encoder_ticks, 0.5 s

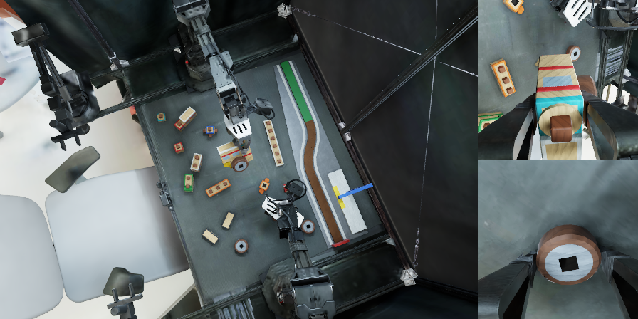R joints -14 0 45 1 45 38, 57 -208 14, 0 -1 -100, 62 -78 1, 51. L joints 0 -8 3 2 58 -92, -3 28 294, 2 -59 -81, 1 -81 59, 31. Camera -107 -197 1349, 8 18 -98, 93 -37 1
1886,2045,2558,2056,2560,2479,51,2051,1955,2087,2067,2713,1002,31

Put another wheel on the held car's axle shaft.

1886,2021,2553,2055,2581,2480,10,2051,1955,2087,2067,2713,1002,0
